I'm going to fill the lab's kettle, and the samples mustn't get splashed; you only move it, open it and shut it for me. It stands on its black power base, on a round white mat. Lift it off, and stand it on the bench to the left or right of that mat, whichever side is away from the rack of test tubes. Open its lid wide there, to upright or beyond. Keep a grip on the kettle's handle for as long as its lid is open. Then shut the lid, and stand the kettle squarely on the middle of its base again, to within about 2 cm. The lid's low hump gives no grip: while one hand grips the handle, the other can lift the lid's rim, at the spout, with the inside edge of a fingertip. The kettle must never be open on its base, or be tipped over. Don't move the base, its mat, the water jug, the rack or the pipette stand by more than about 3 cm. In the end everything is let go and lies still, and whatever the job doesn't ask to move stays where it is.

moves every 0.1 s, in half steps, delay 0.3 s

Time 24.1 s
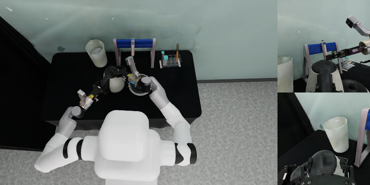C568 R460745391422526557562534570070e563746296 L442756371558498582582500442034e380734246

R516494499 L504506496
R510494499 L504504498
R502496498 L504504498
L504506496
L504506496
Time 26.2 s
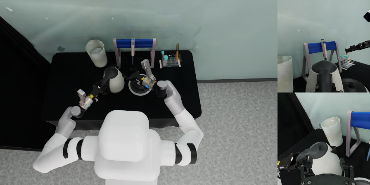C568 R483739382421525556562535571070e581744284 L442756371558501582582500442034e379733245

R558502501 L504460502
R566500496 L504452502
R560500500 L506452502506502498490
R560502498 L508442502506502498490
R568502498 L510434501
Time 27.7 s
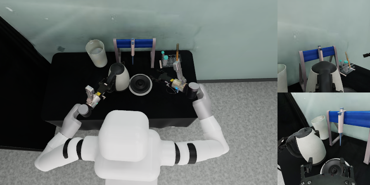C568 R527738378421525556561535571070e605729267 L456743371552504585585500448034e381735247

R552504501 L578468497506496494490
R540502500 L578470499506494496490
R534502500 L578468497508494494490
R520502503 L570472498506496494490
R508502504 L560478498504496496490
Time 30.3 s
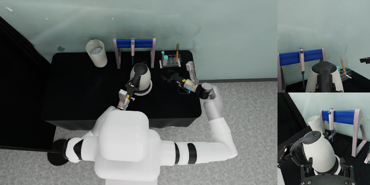C568 R544739378422525556562535570070e610722263 L495745370541500591591500459034e410756257

hold
hold
L498510496
L498520492504500500490
L498524492
L500528494
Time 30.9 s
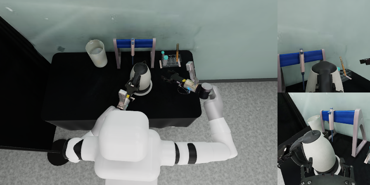C568 R544739378422525556562535570070e610722263 L495744370541499591591500459034e410756257

L500524498
L500524498
L500522498
L502520498
L502522498
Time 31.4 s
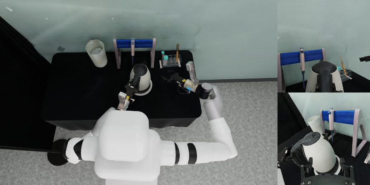C568 R544739378422525556562535570070e610722263 L495747369540497591591500460034e409755256

L502522498
L502516498
L502510498
L500510498
L500510498
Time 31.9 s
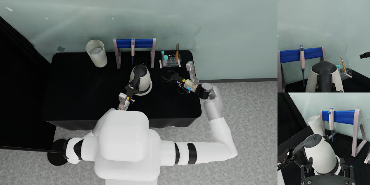C568 R544739378422525556562535570070e610722263 L495751369540497591591500460034e409755255

L500510498
L500508498
L500508498
L500506500
L500506500
L500506500
L500504500
L500504500
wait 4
L500502500498500500517
L500502500498500500517
L500502500500500500514
L500496500
hold
hold
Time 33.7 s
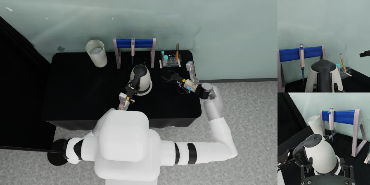C568 R544739378422525556562535570070e610722263 L495752369541498591591500459047e409755255

hold
L495490490500500500520
L491482481500500500520
L486476469500500500513
L484476465
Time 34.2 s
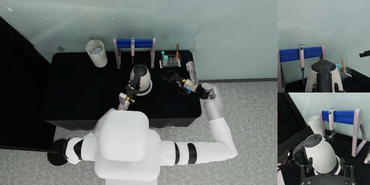C568 R544739378422526556562535570070e610722263 L495752369541498591591500459052e409755255

L486480469
L488484475
L491490484
L491490486
L491490486
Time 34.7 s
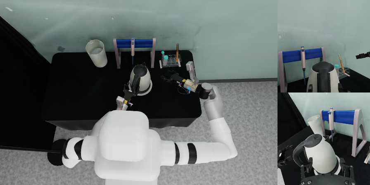C568 R544739378422526556562535570070e610722263 L492747362541498591591500459068e405753250

L493490486
L493492488
L493492488
L493492488
L496494492
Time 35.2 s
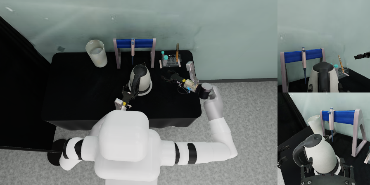C568 R544739378422526556562535570070e610722263 L490745358541498591591500459068e402751247

L498496496
L498496500
L498496500
L498496500
hold
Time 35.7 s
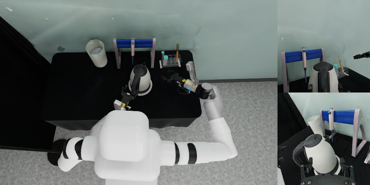C568 R544739378422526556562535571070e610722263 L489744356541498591591500459068e401750246

hold
hold
hold
hold
hold
hold
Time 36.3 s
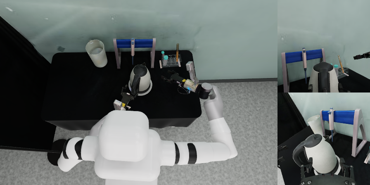C568 R544739378422526556562535571070e610722263 L489744356541498591591500459068e401750246

hold
hold
hold
hold
hold
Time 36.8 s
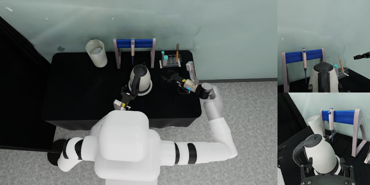C568 R544739378422526556562535571070e610722263 L489744356541498591591500459068e401750246

hold
hold
hold
hold
hold
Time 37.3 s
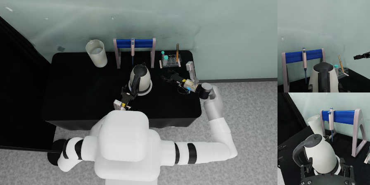C568 R544739378422526556562535571070e610722263 L489744356541498591591500459068e401750246

done
